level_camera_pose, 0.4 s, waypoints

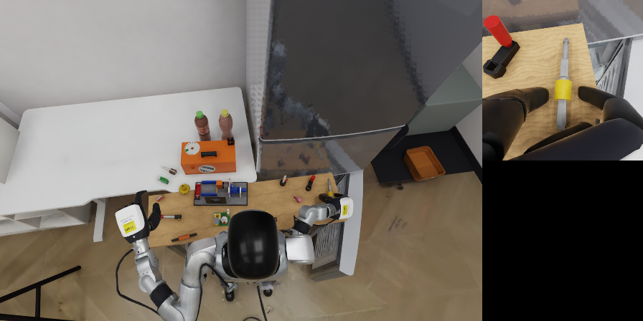R 395 1109 402, -6 70 71, 100 6 2, 36, tips -19 97 189, -19 146 197, -18 101 111, -38 101 107, -57 105 101. L -338 899 313, 18 51 84, -50 -69 53, 50, tips 10 89 194, 11 155 198, 12 102 112, 31 108 109, 50 113 101. Camera 1120, -1 89 46, 100 1 0
R599777350494570571600506502036t500500500i500500500m500500500r500500500l500500500 L415725328518551584450431553050t500500500i500500500m500500500r500500500l500500500

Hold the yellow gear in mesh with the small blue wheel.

R599778350496570571600505501026i500497499 L415725328519551584450431553057
